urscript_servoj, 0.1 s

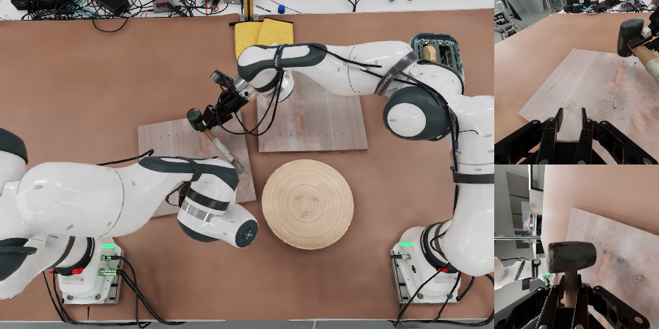R joints 27 53 27 -83 53 132 -29, 384 163 114, -45 73 -51, 30 -42 -86, 25. L joints -99 14 16 -138 36 114 -140, 183 202 94, 52 53 -67, 58 -80 -18, 36. Camera -97 -4 1034, 36 3 -93, -1 -100 -3
servoj([0.4778, 0.9271, 0.4718, -1.4416, 0.9260, 2.3082, -0.5028]) # right
rq_move(185) # right
servoj([-1.7323, 0.2492, 0.2821, -2.4138, 0.6242, 1.9849, -2.4415]) # left
rq_move(151) # left

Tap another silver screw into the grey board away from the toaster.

servoj([0.4649, 0.9505, 0.4888, -1.4267, 0.9384, 2.3115, -0.5178]) # right
rq_move(254) # right
servoj([-1.7960, 0.3094, 0.2614, -2.4316, 0.8303, 2.0331, -2.6531]) # left
rq_move(149) # left
